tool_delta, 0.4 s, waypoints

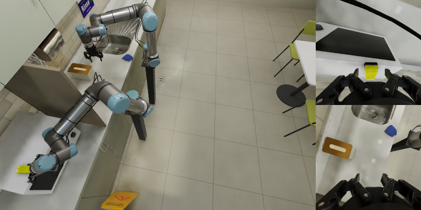R -534 984 986, 1 100 0, 99 -1 12, 79. L -744 985 108, -71 71 -2, 1 -1 -100, 88. Camera 1293, 0 87 49, 100 0 0

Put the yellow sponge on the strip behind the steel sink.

R500500500500500500500 L501500504500500499444
